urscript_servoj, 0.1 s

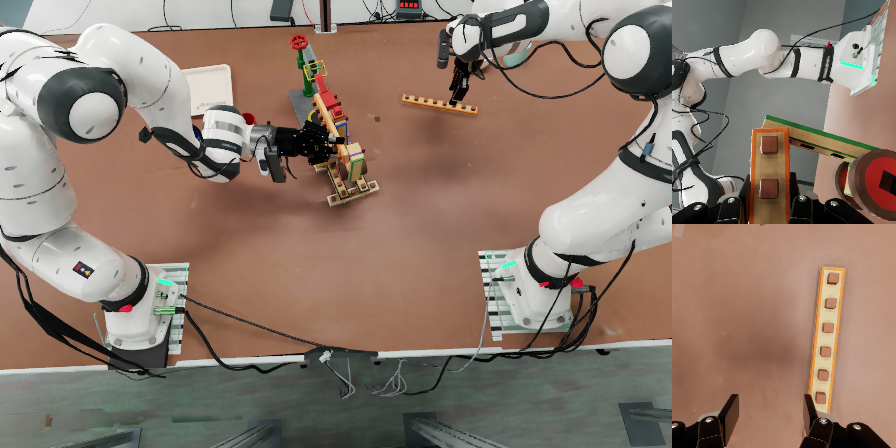R joints 3 16 11 -123 1 136 -66, 537 -383 123, -5 7 -100, 98 -21 -7, 58. L joints -32 24 -7 -135 -117 97 -118, 299 -22 227, -20 -97 9, -19 -5 -98, 32. Camera -257 11 1030, 39 -1 -92, -5 -100 -1
servoj([0.0504, 0.2718, 0.1846, -2.1496, 0.0241, 2.3800, -1.1474]) # right
rq_move(90) # right
servoj([-0.5543, 0.4186, -0.1140, -2.3515, -2.0456, 1.6888, -2.0583]) # left
rq_move(163) # left

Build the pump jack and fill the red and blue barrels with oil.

servoj([0.0637, 0.3679, 0.1561, -2.0959, -0.0287, 2.4429, -1.1009]) # right
rq_move(92) # right
rq_move(255) # left
